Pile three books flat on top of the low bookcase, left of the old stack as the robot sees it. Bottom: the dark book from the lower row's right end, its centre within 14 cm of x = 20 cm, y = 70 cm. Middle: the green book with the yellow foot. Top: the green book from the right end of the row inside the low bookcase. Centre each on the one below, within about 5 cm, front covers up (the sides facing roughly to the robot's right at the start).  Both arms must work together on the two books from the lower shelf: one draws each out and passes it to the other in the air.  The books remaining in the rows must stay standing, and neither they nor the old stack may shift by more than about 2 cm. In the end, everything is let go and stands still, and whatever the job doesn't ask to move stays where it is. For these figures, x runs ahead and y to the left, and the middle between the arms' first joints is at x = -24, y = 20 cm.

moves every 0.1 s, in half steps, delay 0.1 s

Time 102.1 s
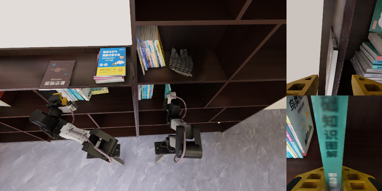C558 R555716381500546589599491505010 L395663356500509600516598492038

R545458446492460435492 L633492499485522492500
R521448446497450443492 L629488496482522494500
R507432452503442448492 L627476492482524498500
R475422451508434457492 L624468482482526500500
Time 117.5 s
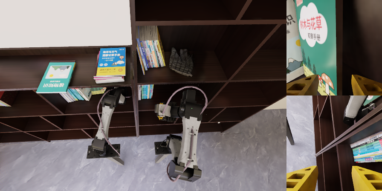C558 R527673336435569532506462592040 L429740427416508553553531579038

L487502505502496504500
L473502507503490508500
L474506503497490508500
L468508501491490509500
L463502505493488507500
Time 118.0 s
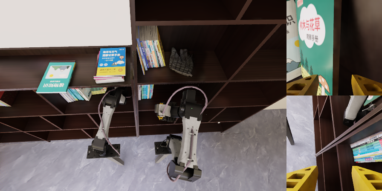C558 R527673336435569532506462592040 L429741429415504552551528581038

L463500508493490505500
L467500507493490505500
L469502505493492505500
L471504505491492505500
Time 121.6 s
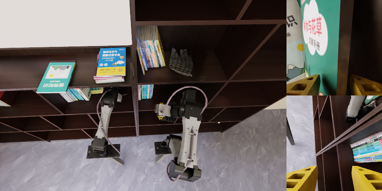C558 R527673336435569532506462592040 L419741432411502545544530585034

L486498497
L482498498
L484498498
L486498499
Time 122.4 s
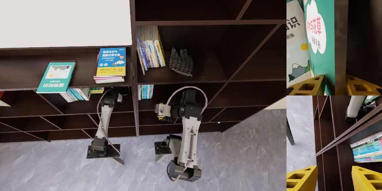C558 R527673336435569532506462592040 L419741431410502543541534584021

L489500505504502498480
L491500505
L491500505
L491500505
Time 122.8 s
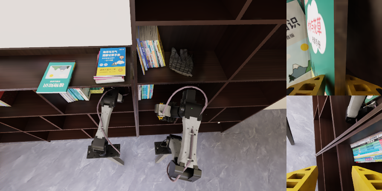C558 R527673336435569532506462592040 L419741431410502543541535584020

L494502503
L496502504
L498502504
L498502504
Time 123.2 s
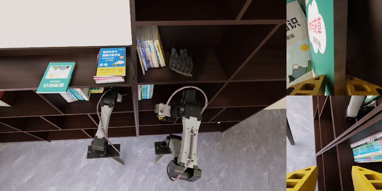C558 R527673336435569532506462592040 L418740431410501544541534584020

L498504504
L498502504
L498502504
L498502504
L498502504
L498502504
L498502504
L513494493
L528484485
L539474468
L553462455
L554452445504500498490
L555442447508504499483
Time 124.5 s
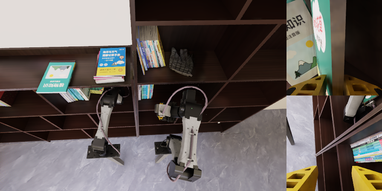C558 R527673336435569532506462592040 L420741427411503545542536583018

L554436457510506499485
L550438477510506499487
L548438485508508499488
L548438486508510501489
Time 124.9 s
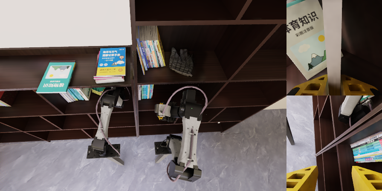C558 R527673336435569532506462592040 L422739417411504546544536582011

L548438486508512501490
L541436488508508501490
L535434491508506503490
L533434491510504503490
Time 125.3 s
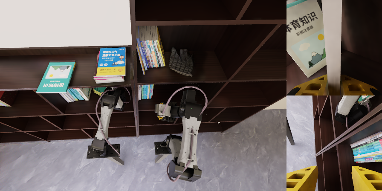C558 R527673336435569532506462592040 L425739414415505552550536579011

L531432489508502503490
L529430489506502503490
L529430493508500503490
L526432499510496503490
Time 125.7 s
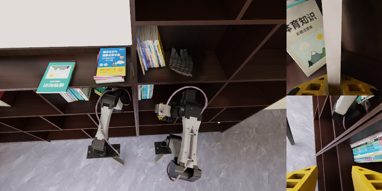C558 R527673336435569532506462592040 L426738412417505556554536576011

L524432502510494503490
L522432502510494503490
L522432502510494503490
L522432502510494503490
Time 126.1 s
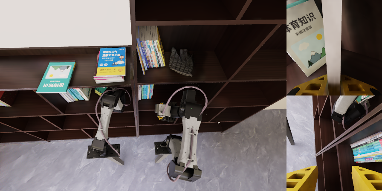C558 R527673336435569532506462592040 L427738412418506557555536575011

L516438502510492503490
L504458496506492503490
L500472496502492502490
L502474500504496500490
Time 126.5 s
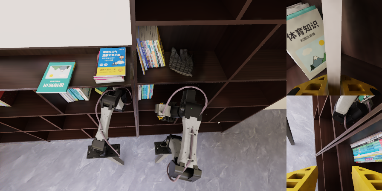C558 R527673336435569532506462592040 L429733412417503556554534577011

L506474505506498499490
L507476509506500499490
L507476509508502499490
L509476511508502499490
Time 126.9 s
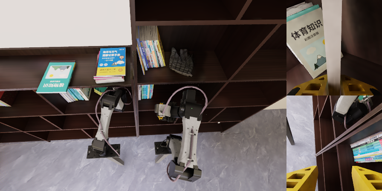C558 R527673336435569532506462592040 L428733410416503554551536578011

L507478511508504499490
L509480511506504497490
L509480511506504497490
L509480511506504497490
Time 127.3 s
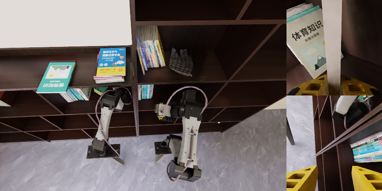C558 R527673336435569532506462592040 L428733410416503554551537578011

L507476513510504497490
L507476513510502497490
L506448475498516496490
L504420438486528495490
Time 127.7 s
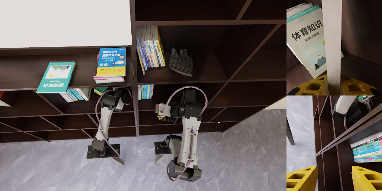C558 R527673336435569532506462592040 L428733410416503554551537578011

L500500500500500500490
L500500500
L500502500
L501508506
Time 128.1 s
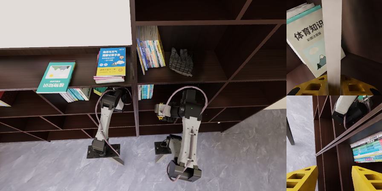C558 R527673336435569532506462592040 L428732409415503553550538578011

L501518514
L495538510494500501490
L492548503490500503490
L490552497488500503490
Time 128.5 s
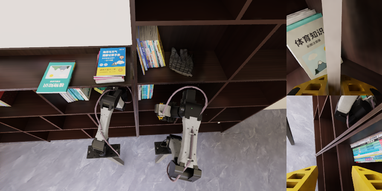C558 R527673336435569532506462592040 L430727412415501553551533580011

L490554495488500503490
L490554495488500503490
L488552483488500503490
L485550470486500503490
L483544452486500503490
L480538438486502501490
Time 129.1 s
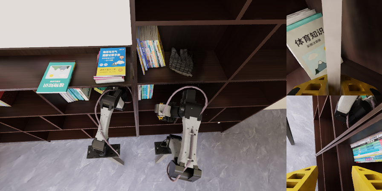C558 R527673336435569532506462592040 L429728411415501553550535579011

L480514436488506499490
L484486440494508495490
L480474420488508495490
L474484391476506498490
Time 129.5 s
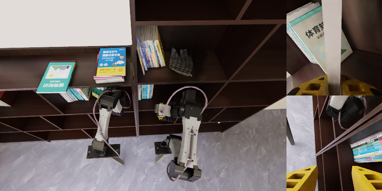C558 R527673336435569532506462592040 L427729400416505555551543574011

L463508366464498501490
L455520359459490504490
L451518359461484506490
L448510356465480509490
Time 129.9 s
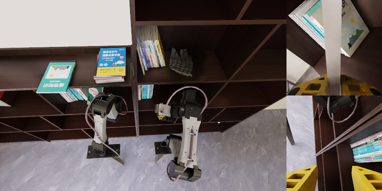C558 R527673336435569532506462592040 L421728379416516552550562561011

L442496352469476513490
L436488349472472517490
L434478349474470522490
L434470349473468526490
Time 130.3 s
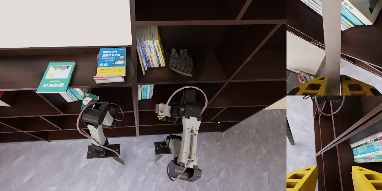C558 R527673336435569532506462592040 L414728357412523542543578546011

L435456359479466528490
L438446369485464529490
L442430388493462527490
L447418400499460526490
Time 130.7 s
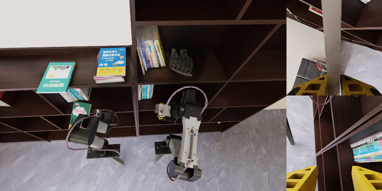C558 R527673336435569532506462592040 L405722337406521526530587539011

L450402417508458521490
L451392425511456515490
L452374437517460508490
L455362445522466502490
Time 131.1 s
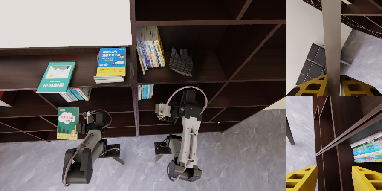C558 R527673336435569532506462592040 L398710325402517510519586546011

L461360450518480498490
L464366458511494495490
L471374485498516496490
L475382512486532497490
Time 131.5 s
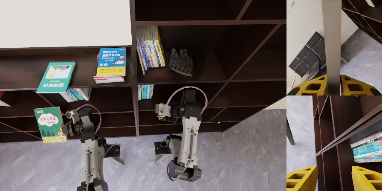C558 R527673336435569532506462592040 L391682314401515498510571569011

L479398548476550502490
L479408574471560507490
L481420597465568511490
L481428611462572514490
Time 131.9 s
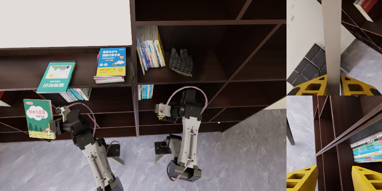C558 R527673336435569532506462592040 L387663315402511514517575564011

L480438621460574516490
L480446625462576520490
L480452621464578523490
L485456617465578525490
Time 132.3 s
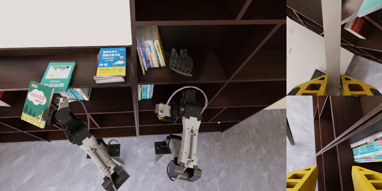C558 R527673336435569532506462592040 L383653326407507537525585547011

L487464611467578527490
L490468608471580527490
L489480595473578528490
L490490585475578528490
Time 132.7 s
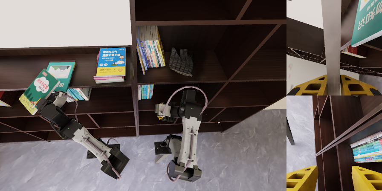C558 R527673336435569532506462592040 L377647342425505566524595521011

L493496574479580530490
L494504564483580531490
L497520554485582527490
L500536546488582525490
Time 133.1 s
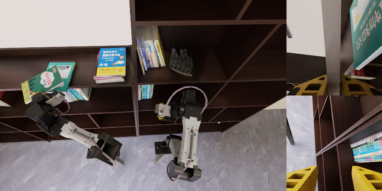C558 R527673336435569532506462592040 L373647350446503584515599506011

L503554549490582521490
L507570551494584518490
L510556537497562508490
L510536517498540500490
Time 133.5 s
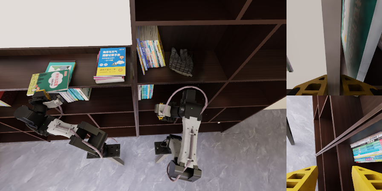C558 R527673336435569532506462592040 L371654358484503599500600497011

L510512503498522500490
L502506500500514498490
L494510499500508496490
L490512499499506494490
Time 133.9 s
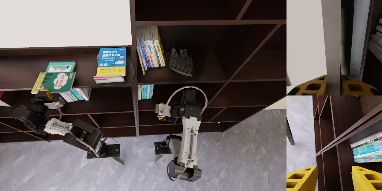C558 R527673336435569532506462592040 L374656360495503600497600497011

L488514501499504492490
L490512501499502494490
L496506500
hold
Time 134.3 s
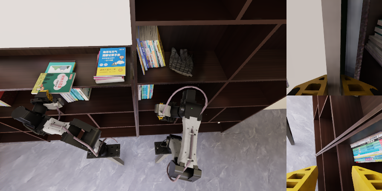C558 R527673336435569532506462592040 L373657360497504600499600496011

hold
hold
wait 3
L499496494502498498490
L499494486504498496490
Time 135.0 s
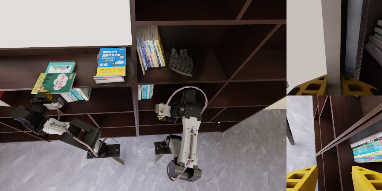C558 R527673336435569532506462592040 L373657359497504600499600496011

L502498480505500494490
L506510480503500490490
L509522487501502490490
L511532493499502490490
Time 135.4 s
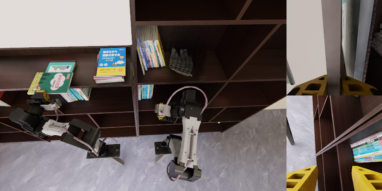C558 R527673336435569532506462592040 L371654357496500600497600500011

L510532497499500490490
L508528499499500492490
L506524499499498492528
L504524498499498492528
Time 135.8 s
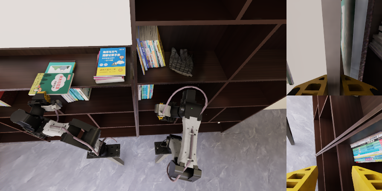C558 R527673336435569532506462592040 L372655356497500600498600500015

L504524498499498492519
L504524498497498494500
L504520498
L504514498
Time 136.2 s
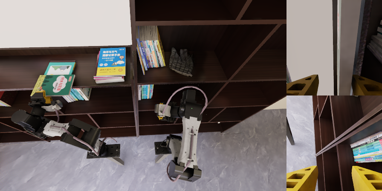C558 R527673336435569532506462592040 L372656356497500600501600500037

L504508480
L502504460
L501502466
L511504469
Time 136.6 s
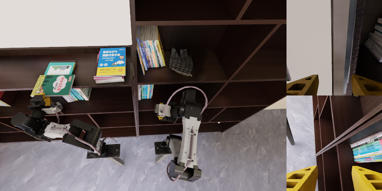C558 R527673336435569532506462592040 L372657352494501600501600500037

L517508471500506500500
L517508473500506498500
L518512484498506498500
L517516492494506497500
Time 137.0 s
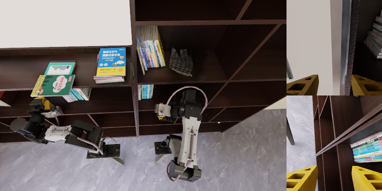C558 R527673336435569532506462592040 L373658348494500600500600500037

L517518496494504499500
L510508497495502512500
L510504499499502514500
L506504501499502512500
